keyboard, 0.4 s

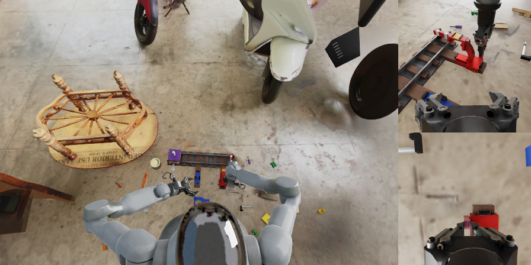R 196 1498 366, 0 100 -1, -100 0 6, 11. L -34 1390 333, 64 70 30, 42 0 -91, 89. Camera 1541, -1 88 47, 100 1 0

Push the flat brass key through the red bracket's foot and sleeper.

R> d3 f1 x11
